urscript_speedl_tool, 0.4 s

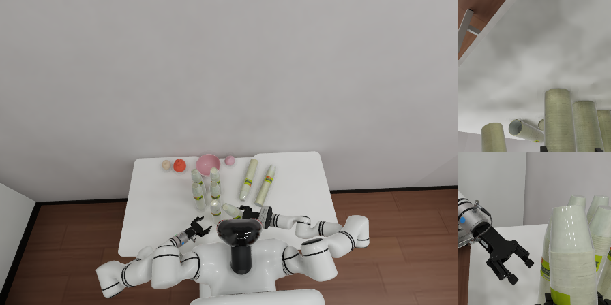R 20 1209 389, -84 45 30, 27 -12 96, 50. L -145 1292 367, 65 48 60, -68 0 74, 59. Camera 1406, -1 85 52, 100 2 0

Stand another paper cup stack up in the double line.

speedl(in_tool([0.034, -0.091, 0.040, 0.16, 0.39, 0.04]), a=5) # right
rq_move(70) # right
speedl(in_tool([0.000, 0.000, 0.000, 0.00, 0.00, 0.00]), a=5) # left
rq_move(0) # left
